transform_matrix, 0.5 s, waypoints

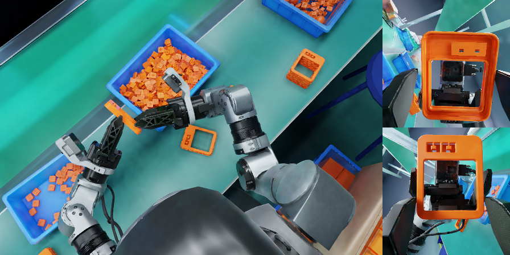R 299 -62 196, 45 89 6, 43 -16 -89, 63. L 326 -36 205, 34 -88 33, -44 16 89, 71. Camera 92 -10 776, 21 -20 -96, -68 -74 0
right matrix: 0.782 0.433 0.449 0.299 -0.423 -0.159 0.892 -0.062 0.457 -0.887 0.059 0.196; gripper: 0.063
left matrix: 0.831 -0.437 0.345 0.326 0.449 0.159 -0.879 -0.036 0.329 0.885 0.328 0.205; gripper: 0.071

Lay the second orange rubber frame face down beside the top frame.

right matrix: 0.779 0.438 0.449 0.299 -0.425 -0.158 0.891 -0.062 0.461 -0.885 0.063 0.197; gripper: 0.053
left matrix: 0.828 -0.445 0.342 0.327 0.448 0.157 -0.880 -0.036 0.337 0.882 0.329 0.206; gripper: 0.053
